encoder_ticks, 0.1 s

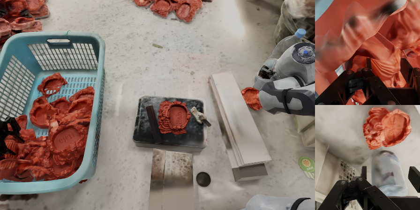R joints -33 -1 4 -144 -28 164 49, 484 -563 170, 26 -30 -92, 79 61 2, 67. L joints 0 8 21 -123 -7 115 140, 458 459 167, -23 -15 -96, 88 -46 -14, 48. Camera 84 26 954, 47 -11 -88, -24 -97 0
1672,2040,2097,409,1726,3911,2601,67,2049,2138,2282,645,1966,3360,3644,48

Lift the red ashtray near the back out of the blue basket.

1665,2025,2104,396,1746,3901,2580,67,2049,2138,2282,645,1966,3360,3644,48
